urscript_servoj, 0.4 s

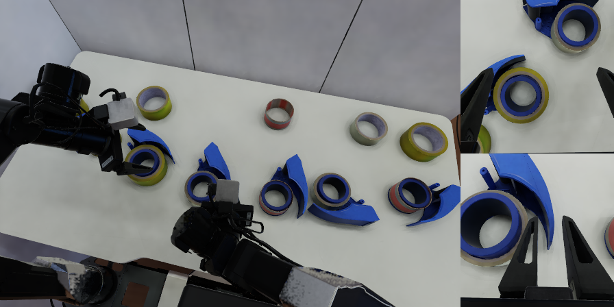R joints 72 121 -76 6 -49 46, 261 54 77, 84 13 -53, 15 -99 -2, 23. L joints 0 90 -80 55 -34 53, 280 240 184, 32 -56 -77, -87 -49 0, 96. Camera 77 8 690, 41 10 -91, 23 -97 0
servoj([1.2493, 2.1140, -1.3250, 0.1087, -0.8620, 0.7992]) # right
rq_move(194) # right
servoj([-0.0036, 1.5681, -1.4036, 0.9686, -0.5850, 0.9222]) # left
rq_move(2) # left

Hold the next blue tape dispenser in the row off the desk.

servoj([1.2419, 2.1567, -1.2451, -0.0018, -0.8622, 0.8006]) # right
rq_move(196) # right
rq_move(1) # left
